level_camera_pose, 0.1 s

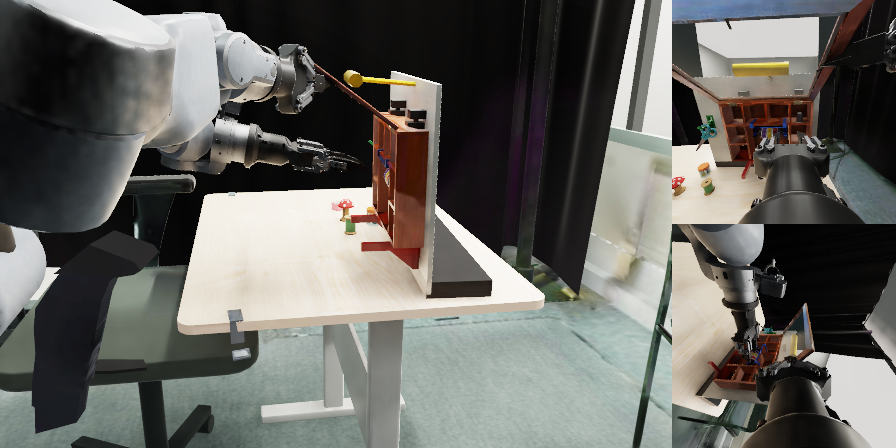R -16 65 922, 46 14 88, 6 -99 12, 0. L 38 201 978, 98 20 8, 8 0 -100, 41. Camera 406, 0 30 95, 100 0 0
R496516481546514588506401512000 L509550494598520508508500400041

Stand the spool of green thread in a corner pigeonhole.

L506557509597521510510501401049
